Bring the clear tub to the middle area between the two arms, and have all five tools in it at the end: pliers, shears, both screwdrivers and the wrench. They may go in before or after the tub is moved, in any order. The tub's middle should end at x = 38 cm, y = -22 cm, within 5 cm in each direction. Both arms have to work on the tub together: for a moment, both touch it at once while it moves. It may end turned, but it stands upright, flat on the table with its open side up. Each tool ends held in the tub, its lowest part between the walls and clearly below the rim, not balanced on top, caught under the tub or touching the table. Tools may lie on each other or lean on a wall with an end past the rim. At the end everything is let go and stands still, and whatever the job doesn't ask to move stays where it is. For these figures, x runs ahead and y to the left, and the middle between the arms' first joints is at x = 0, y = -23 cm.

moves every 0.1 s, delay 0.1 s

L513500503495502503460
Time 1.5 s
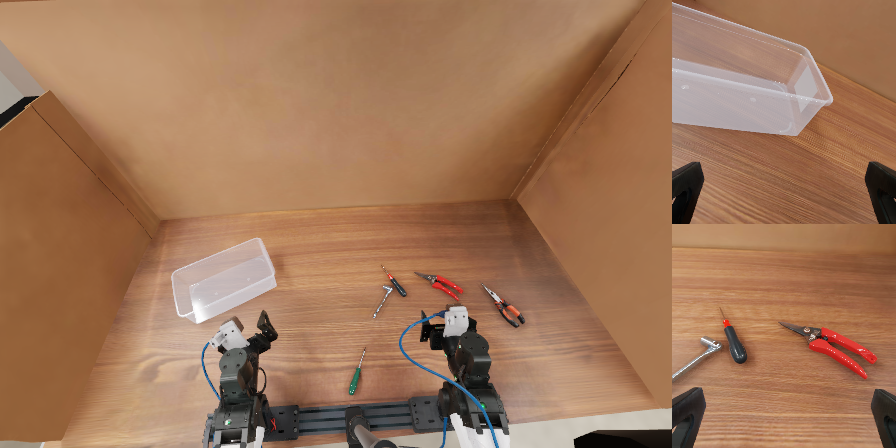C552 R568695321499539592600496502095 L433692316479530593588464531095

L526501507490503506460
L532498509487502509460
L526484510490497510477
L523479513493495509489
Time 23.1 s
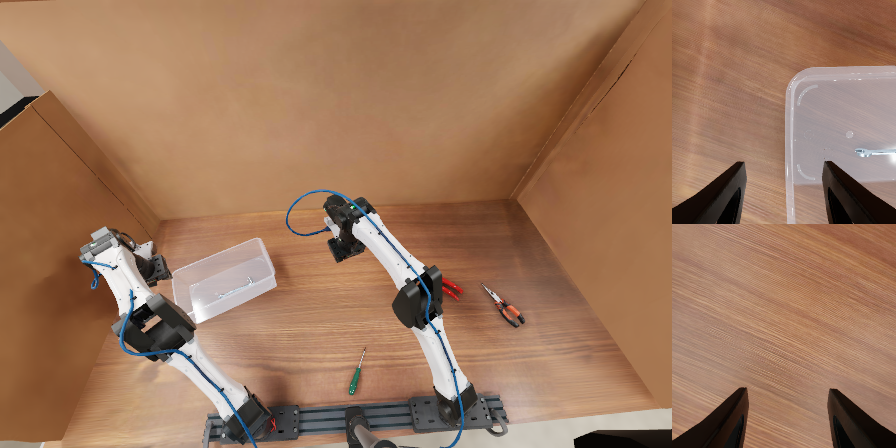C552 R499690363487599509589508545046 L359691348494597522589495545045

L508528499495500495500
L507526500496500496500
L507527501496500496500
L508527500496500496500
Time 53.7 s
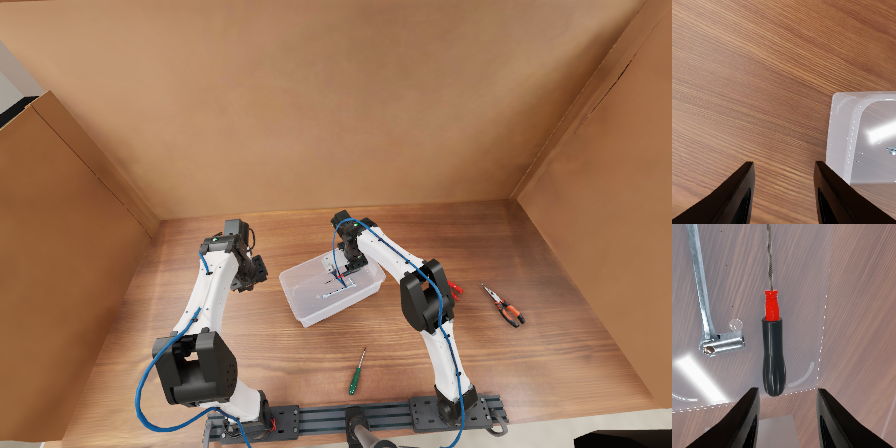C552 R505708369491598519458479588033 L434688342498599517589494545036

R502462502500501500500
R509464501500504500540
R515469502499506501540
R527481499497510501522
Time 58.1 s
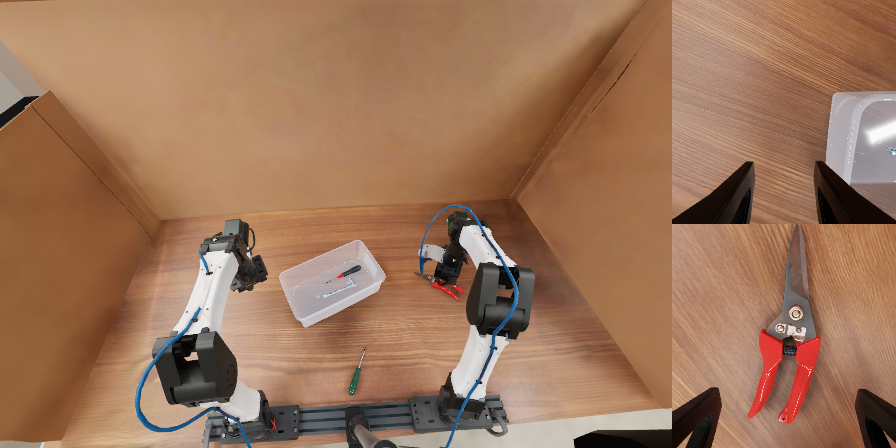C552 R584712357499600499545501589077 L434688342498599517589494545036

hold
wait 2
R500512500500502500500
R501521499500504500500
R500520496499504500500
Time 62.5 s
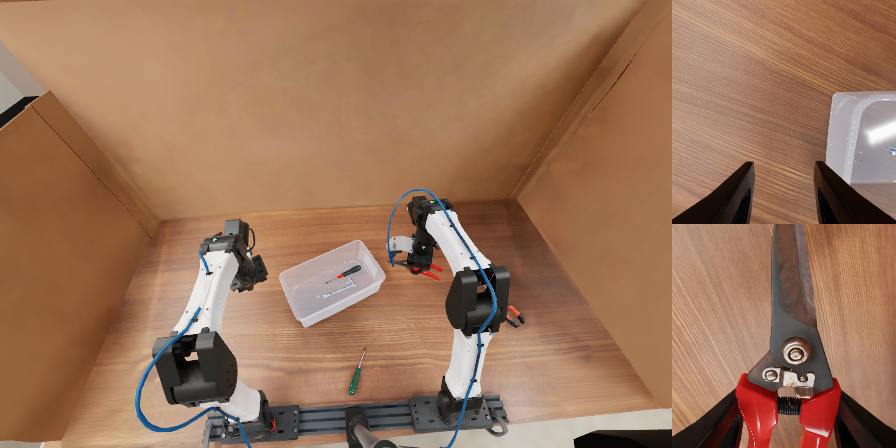C552 R556695357501600494526506596049 L434688342498599517589494545036

R453481506506488501490
R452485505505487501490
R452489504503487501490
R453489504503487501490
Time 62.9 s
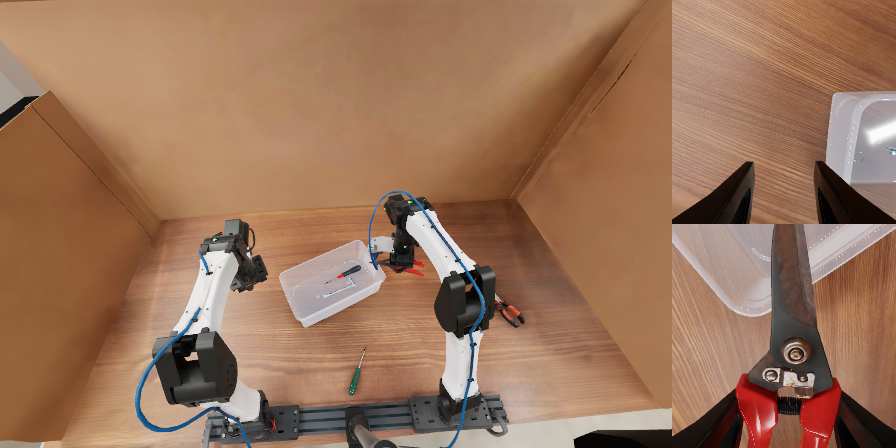C552 R541693357501600496512504599049 L434688342498599517589494545036

R453488505503487502490
R452488504504487502490
R452488504504487502490
R451488503504487502490
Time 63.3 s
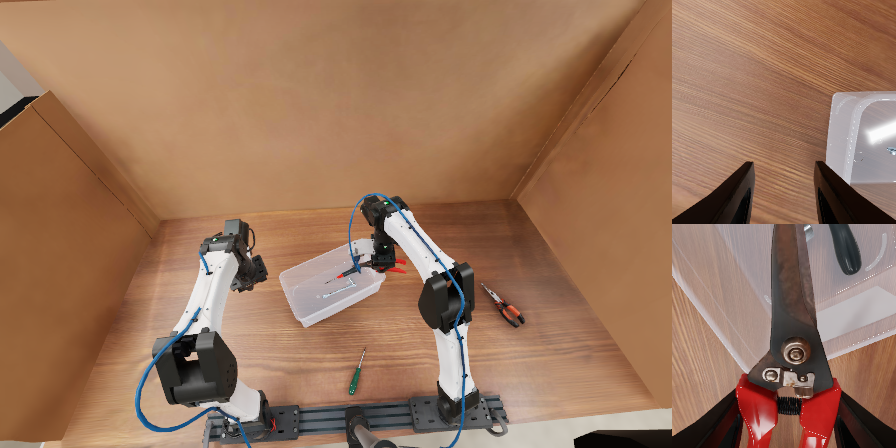C552 R527693357502600496499504600049 L434688342498599517589494545036

R451489503505486503490
R451490503507486504490
R458499501504487502490
R463508500501488501490
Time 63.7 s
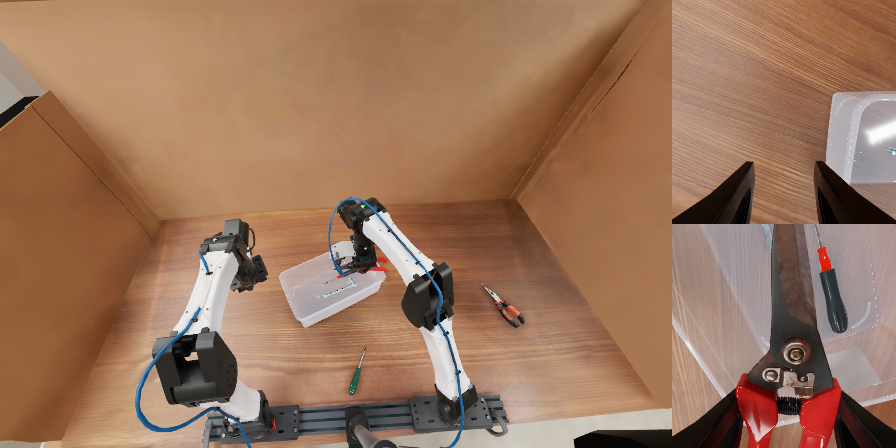C552 R513694357501600499487502599049 L434688342498599517589494545036

R474521500500491500490
R483528500501493501490
R489530498501494501490
R493528494500495500490
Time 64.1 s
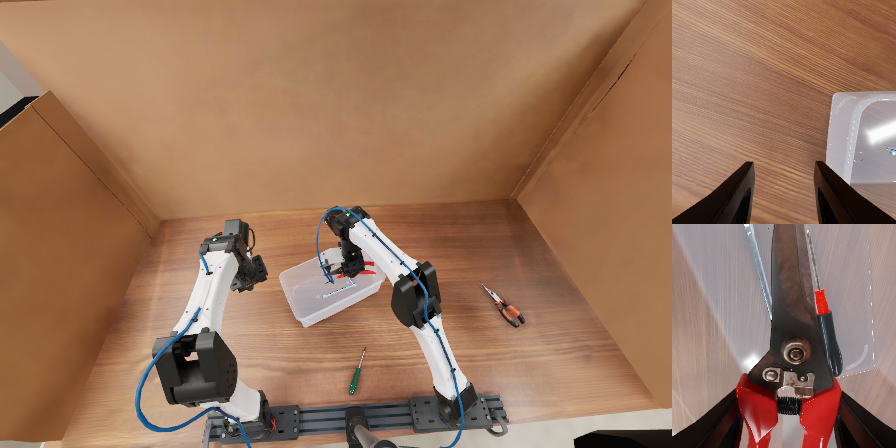C552 R506704358501600498481502598049 L434688342498599517589494545036

R493514494501495501490
R493509495501495501490
R492506496502495502490
R491505497502495502490
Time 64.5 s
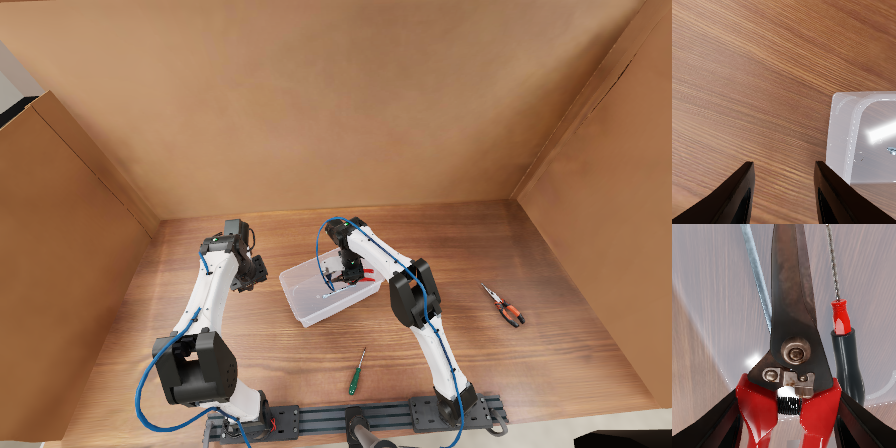C552 R506715358502600496481504598049 L434688342498599517589494545036

R492503496502495501490
R491497497502495501490
R492497496502495501490
R492498497502496502490
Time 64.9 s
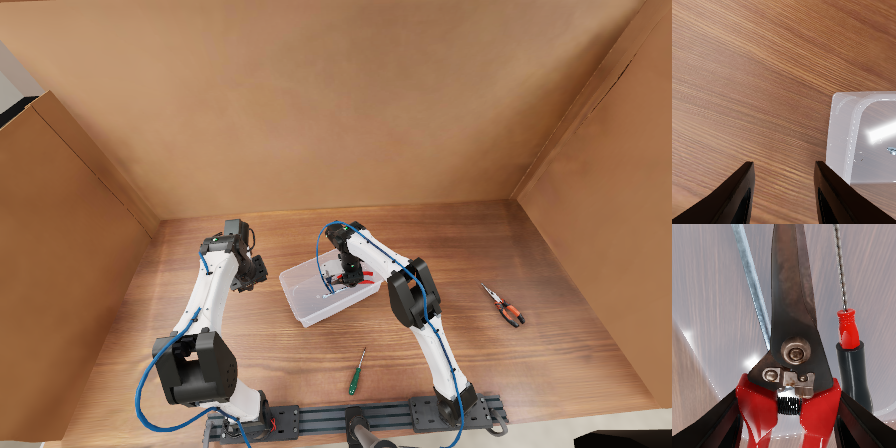C552 R506718357502600497480504598049 L434688342498599517589494545036

R493500497501496501490
R493499497501496501490
R492500498502496501490
R493500497501496501490
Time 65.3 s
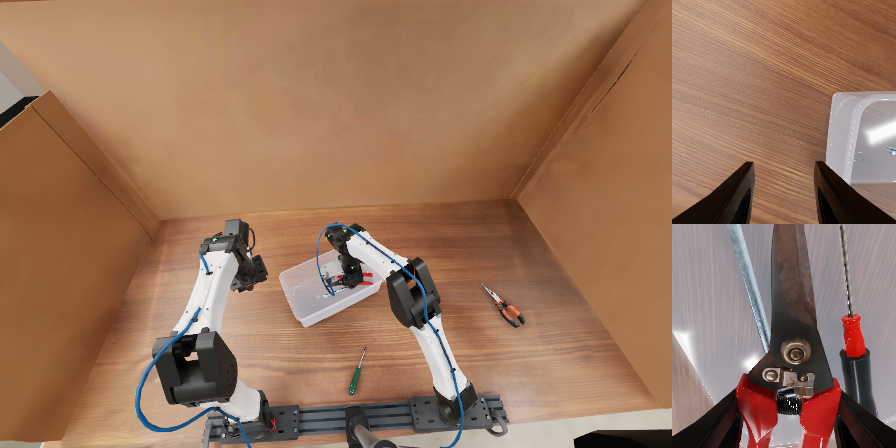C552 R505721357502600497480503598049 L434688342498599517589494545036

R493497497501496501490
R493495497501496501490
R493495497501496501490
R493495497501496501490
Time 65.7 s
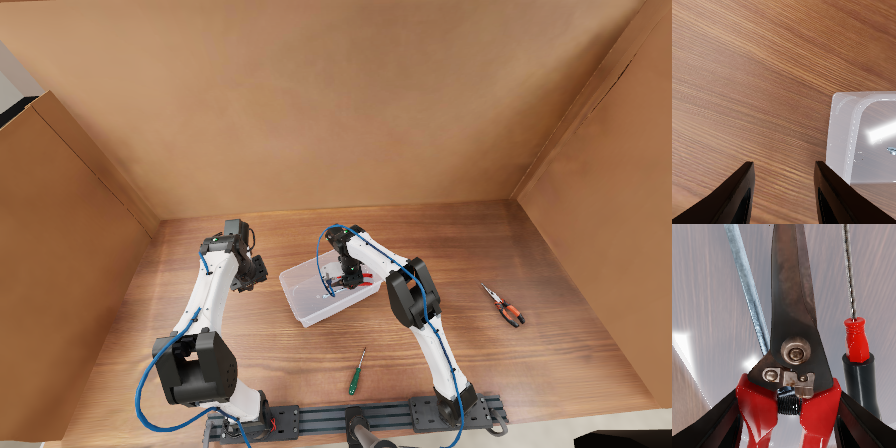C552 R506722357502600497480503598049 L434688342498599517589494545036

R492494498501496501490
R493494498501496501490
R495494500501497501490
R498495501
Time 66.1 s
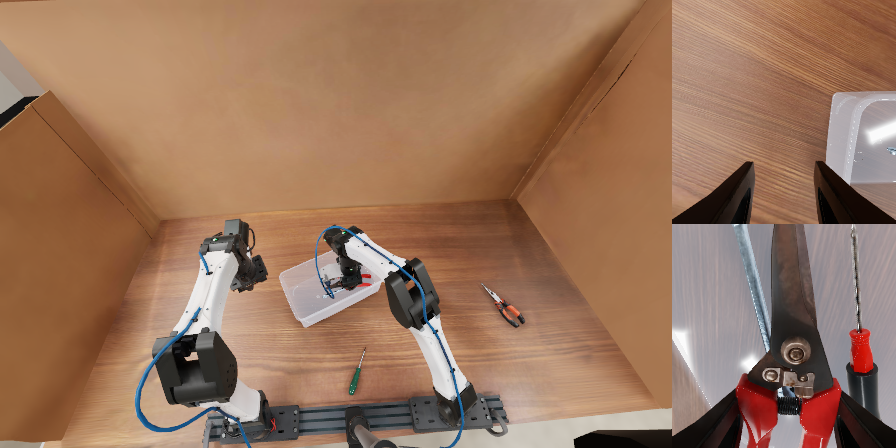C552 R504722356502600497477503597049 L434688342498599517589494545036

R499495502
R499495502
R499495502
R499495502
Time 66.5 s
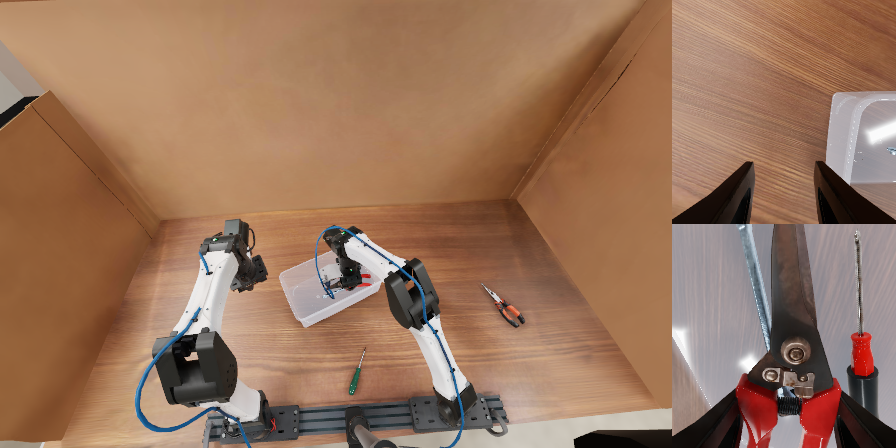C552 R504722356502600497476503597049 L434688342498599517589494545036

R499495503
R499495503
R499495503
R498495503
R499496503
R499497502
R500498501
R500497501
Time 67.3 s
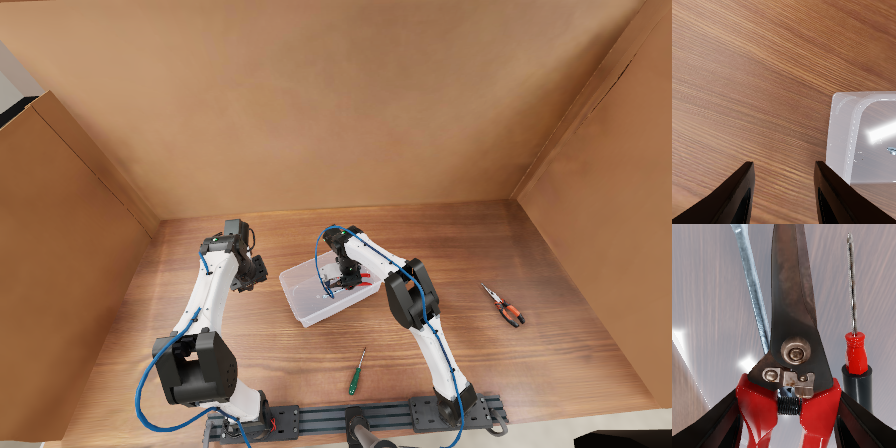C552 R504721357502600498476503597049 L434688342498599517589494545036

R500498501
R500498501
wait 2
R500499500501501500516
R500499500501501500516
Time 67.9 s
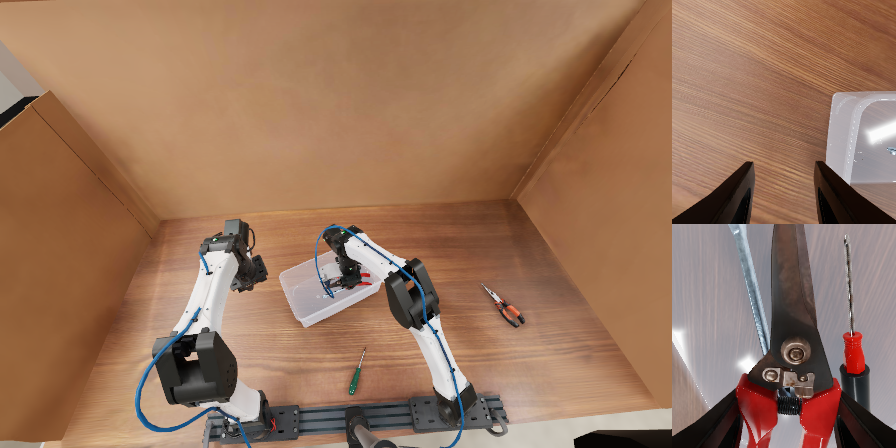C552 R504721357501600498476502597050 L434688342498599517589494545036

R501499499500501500514
R501503498
R502506498
R502506497
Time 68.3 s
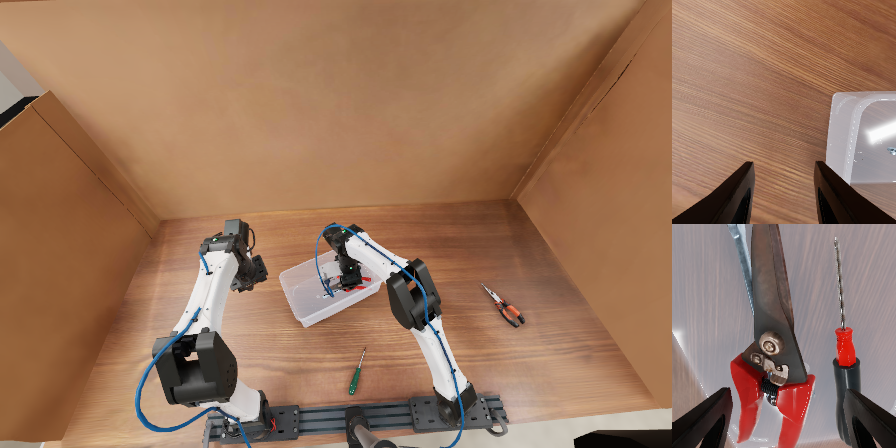C552 R503719357500600499476501597064 L434688342498599517589494545036

R503493497 L510500491499503501512
R504480497 L520500482498507502512
R504465499 L529500472498510502506
R501455505503502502500 L532497467498511502500
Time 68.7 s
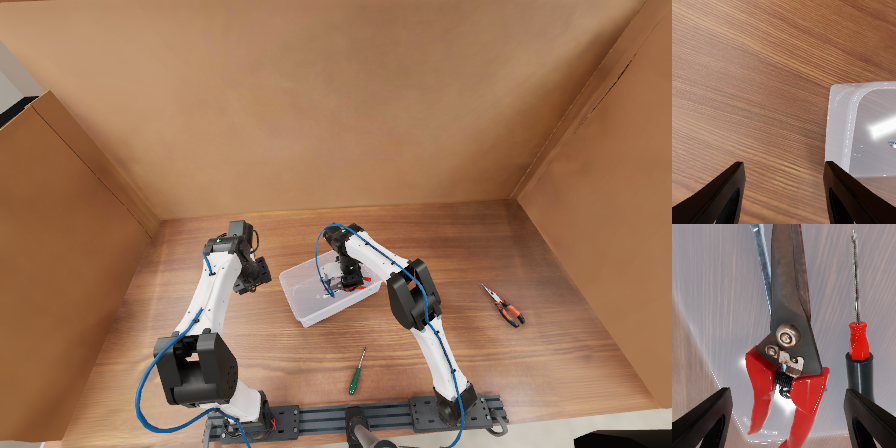C552 R505717355503600496476504597064 L438689340499599515591495542047

R501451506504502502500 L530496467499511503500
R502450506503502502500 L529497468499510503500
R505453505504503502500 L528499467498510503500
R507457505505504503500 L528499467498509503500
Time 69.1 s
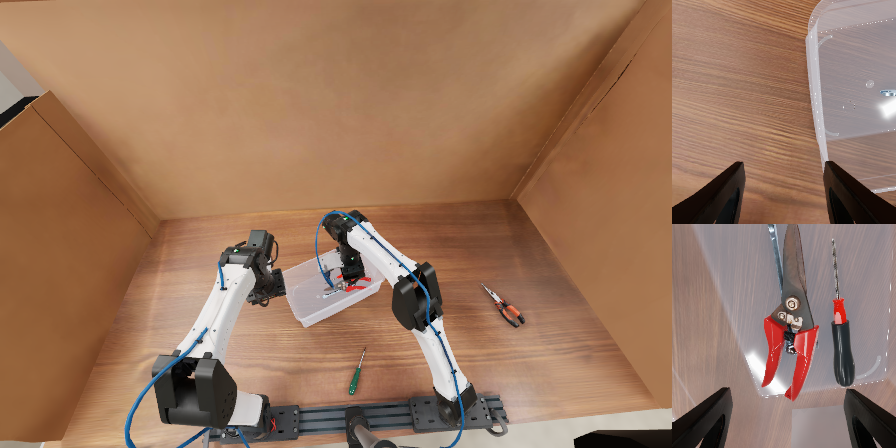C552 R505701355502600497476503597064 L450688330500599513596496528047

R521471501502508501508 L528500468498509503500
R532477500501512500508 L527501468498509503500
R541486497500514500500 L526503468499509503500
R546496491498515499500 L526504468499509503500
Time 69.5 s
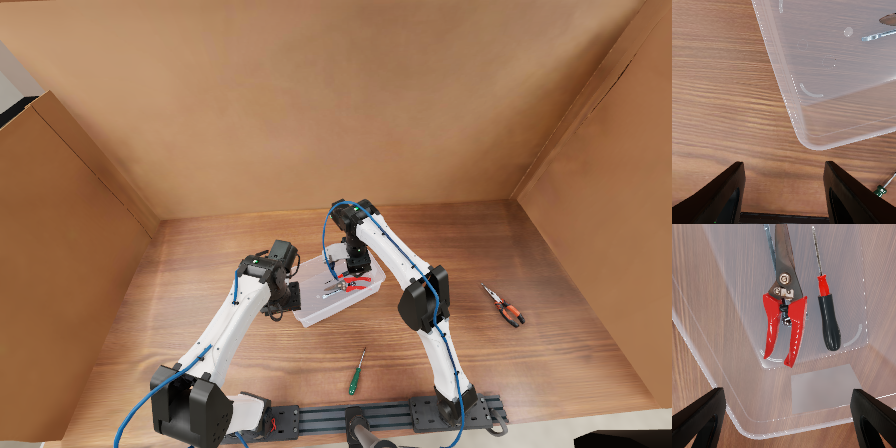C552 R511691356500600500483499599072 L461688321501600509599498515047

R546502489497515499500 L526507468499509503500
R545504490498515499500 L525509469498508503500
R544504491498515499500 L524513469498507503500
R544504490498514499500 L524514470499507503500
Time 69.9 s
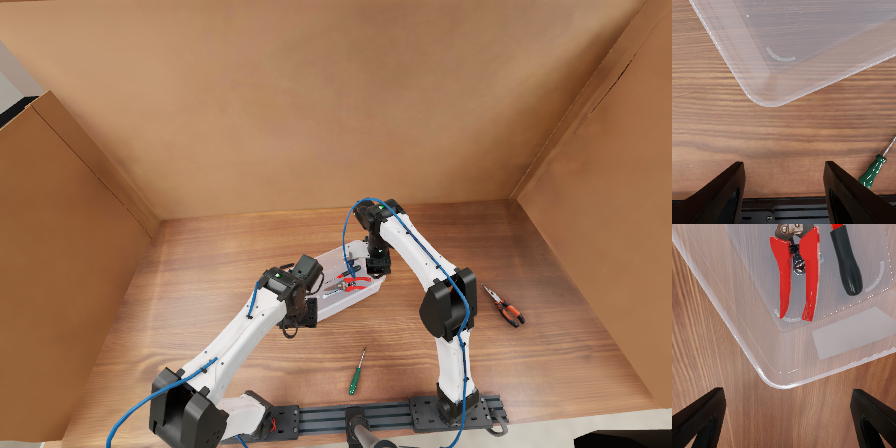C552 R526690353500600499499501600072 L472691311500600506600500501047

R543505490499514500500 L523516472500507502500
R543506490499514500500 L524517474500507501500
R543507489498514500500 L523518474500507501500
R543509489498514499500 L524519474499507501500
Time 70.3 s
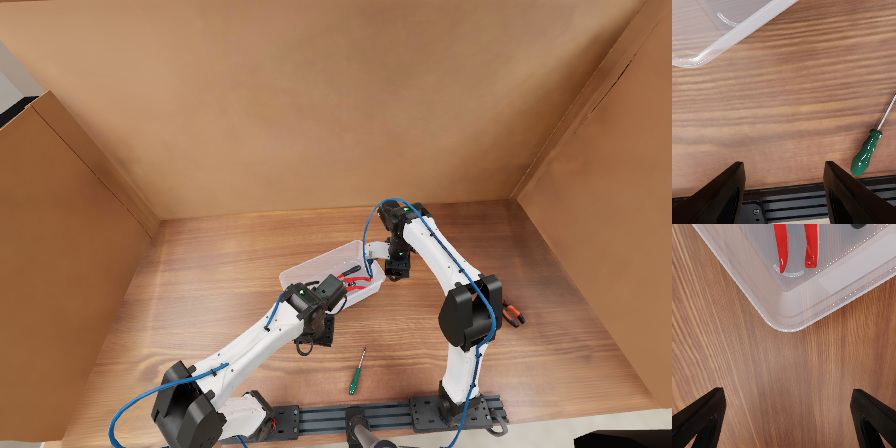C552 R540690351500600500514500599072 L482696302499600504599501489047

R542511489498514500500 L524521473498507502500
R542512489498514500500 L524523473497507502500
R542513489498514500500 L524524472497507502500
R541514489497514500500 L524523471497508502500
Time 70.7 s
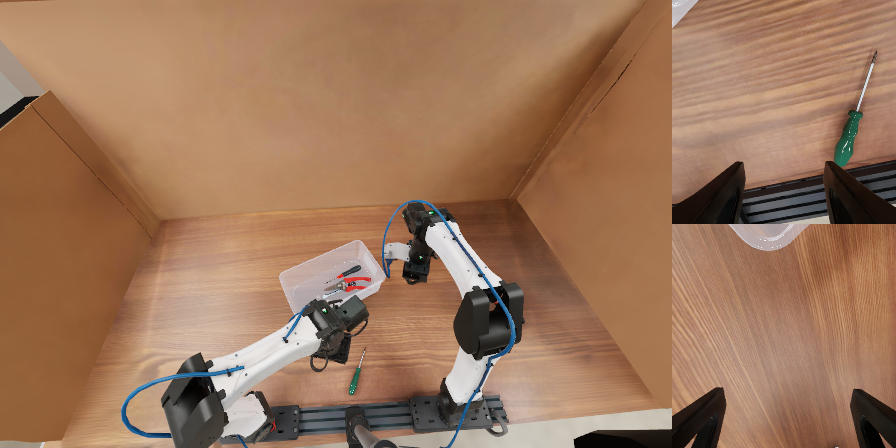C552 R554692349500600500529500596072 L492701295500600504597501477047

R541515488497513500500 L524523470497508502500
R541516488498513500500 L523524471496508502500
R540516488498513500500 L521523473496507502500
R540515487498512500500 L518521475497506502500
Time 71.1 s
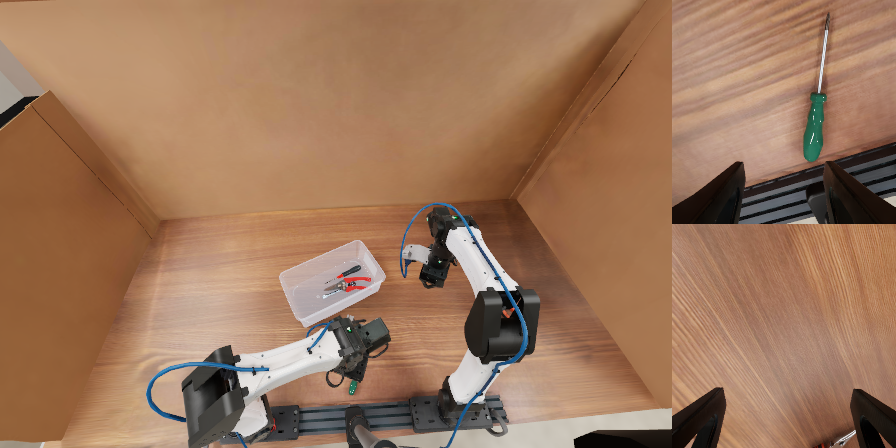C552 R568695347500600500544500590072 L502708287500600502594501466047

R540515487498512500500 L510514483498503501500
R540515487497511501500 L504507490
R540515487498511501500 L500504496
R540516488498511501500 L499504496
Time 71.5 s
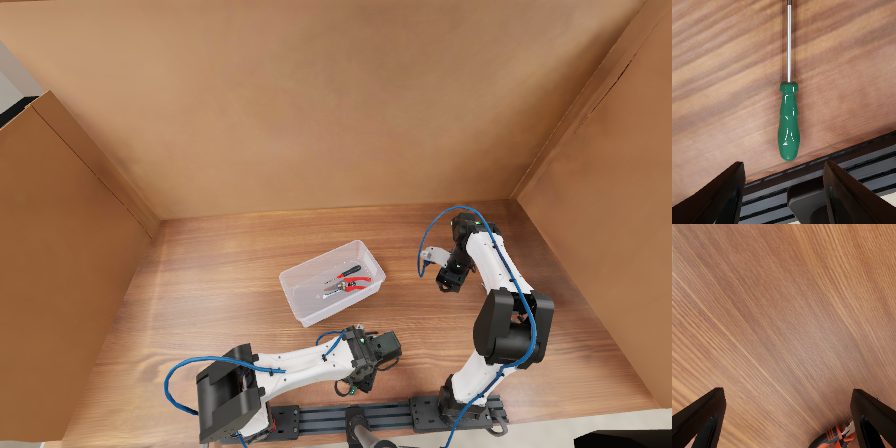C552 R582699345500600500558499582072 L506711282499600500592501462047

R539518487497510501500 L499504496
R538518487497510501500 L499504496
R538521486496510502500 L498504497
R538524486495510502500 L498503498
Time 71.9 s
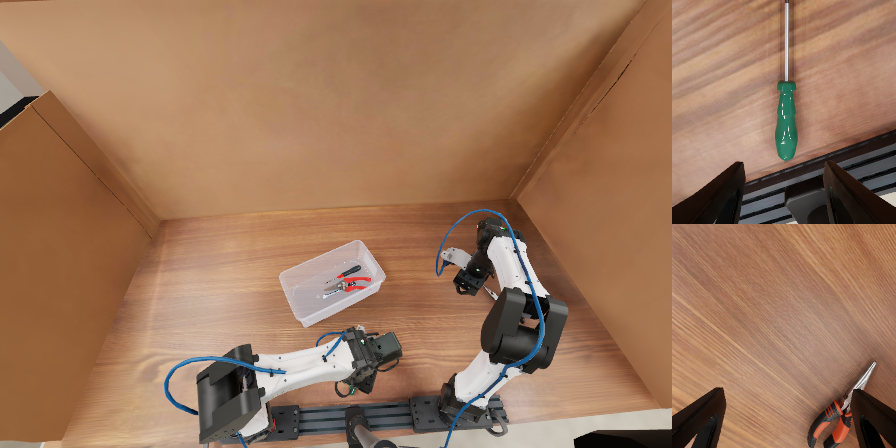C552 R596700343501600503569497572072 L506711282499600500593501462047

R538526486495510503500 L498502499
R537526487495510503500
R538525488495511503500
R538523490496510503500
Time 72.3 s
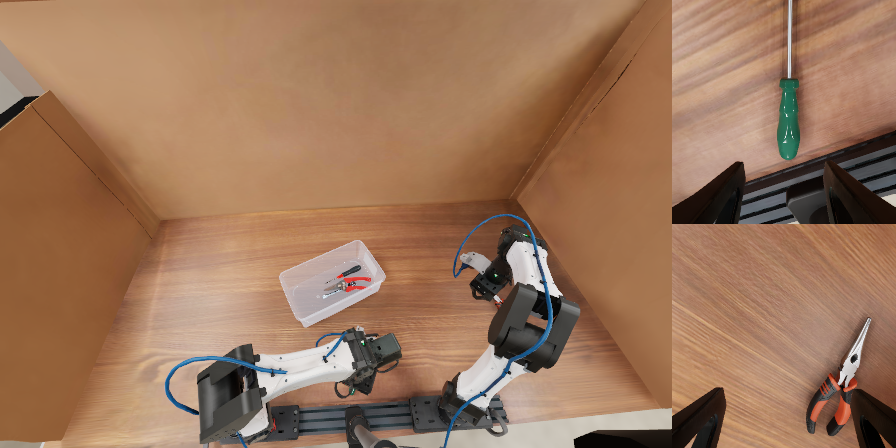C552 R609705339501600501578499562072 L505712281498600500593501462047

R528517496498507502500
R525513498499506501500
R523512499499505501500
R525514499499506501500
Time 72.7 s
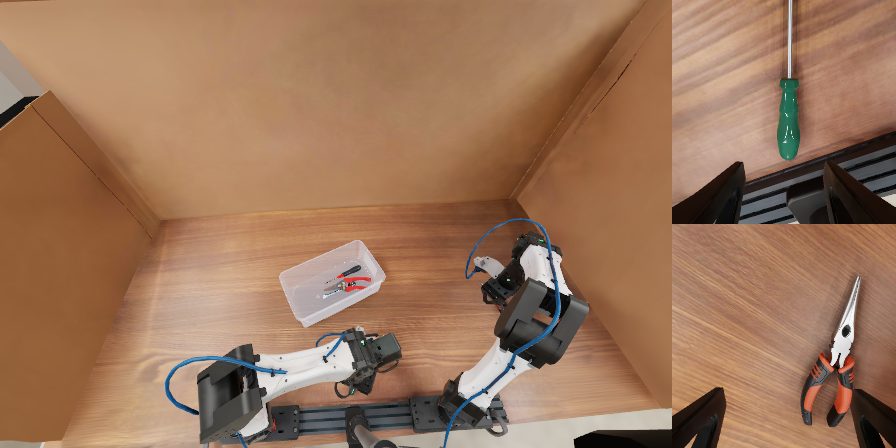C552 R618708337500600500584500554072 L505712281498600500593501462047

R522514498498505501500
R518513498498504502500
R515511499499503501500
R514511499499503501500
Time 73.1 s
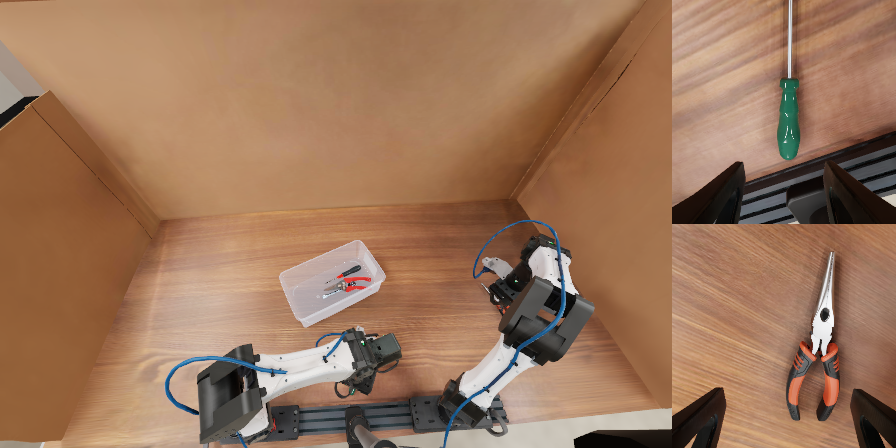C552 R624709336500600500587500549072 L505712281498600500593501462047

R513511499499503502500
R513512499498503502500
R513513499498503502500
R511512499498503502500
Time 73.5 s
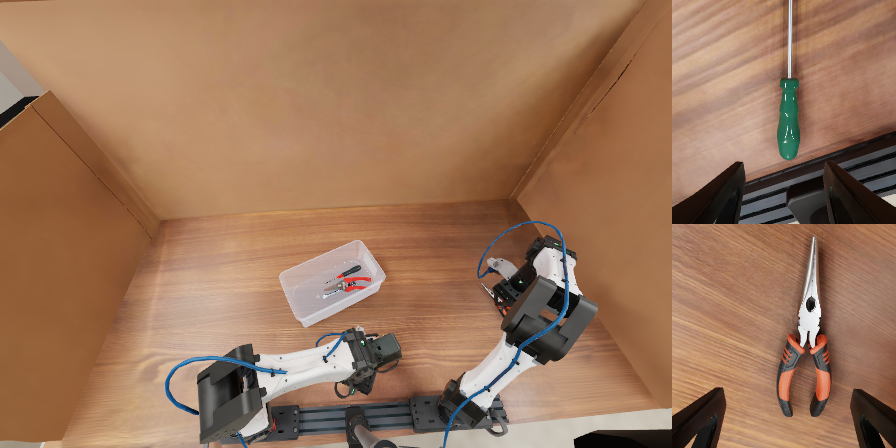C552 R627710336501600500589499546072 L505712281498600500593501462047

R508511499498502502500
R506510500
R505510500
R504510500
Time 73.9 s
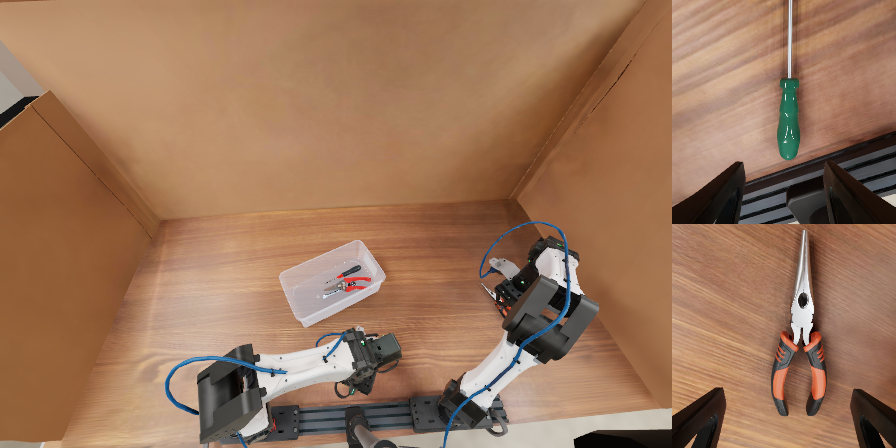C552 R628710336501600500589499545072 L505712281498600500593501462047

R504510499
R504510499
R503509499
R502504500
